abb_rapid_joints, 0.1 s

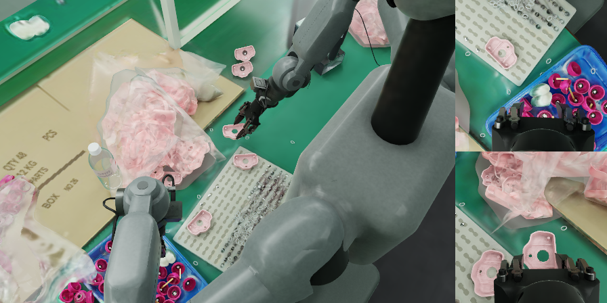R joints 43 46 -127 111 95 -2 12, 422 -145 69, 33 37 -87, 75 -66 0, 55. L joints -3 -15 60 -120 21 1 72, 313 308 133, 0 0 -100, -70 71 0, 58. Camera -13 417 1108, 33 -39 -86, -77 -64 0
T_ROB_R: MoveAbsJ [43.0,45.9,-127.0,111.1,95.1,-2.2,11.9], vmax, fine, tool0;
T_ROB_R: g_MoveTo 54.8;
T_ROB_L: MoveAbsJ [-3.4,-14.6,60.2,-119.5,21.4,1.4,71.8], vmax, fine, tool0;
T_ROB_L: g_MoveTo 57.9;

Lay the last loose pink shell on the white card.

T_ROB_R: MoveAbsJ [42.5,47.1,-127.3,114.5,91.8,-1.8,13.3], vmax, fine, tool0;
T_ROB_R: g_MoveTo 14.2;
T_ROB_L: g_MoveTo 58.6;
